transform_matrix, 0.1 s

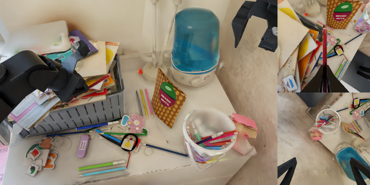R 427 -228 448, 0 0 -100, 69 73 0, 99. L 538 157 280, 30 -50 -81, -84 -53 2, 7. Camera 114 82 765, 62 -11 -78, -17 -98 0
right matrix: -0.728 0.685 -0.001 0.427 0.685 0.728 0.003 -0.228 0.003 0.002 -1.000 0.448; gripper: 0.099
left matrix: 0.443 -0.845 0.300 0.538 -0.682 -0.535 -0.499 0.157 0.583 0.016 -0.813 0.280; gripper: 0.007

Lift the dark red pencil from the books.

left matrix: 0.344 -0.906 0.246 0.521 -0.711 -0.422 -0.562 0.120 0.613 0.018 -0.790 0.288; gripper: 0.000
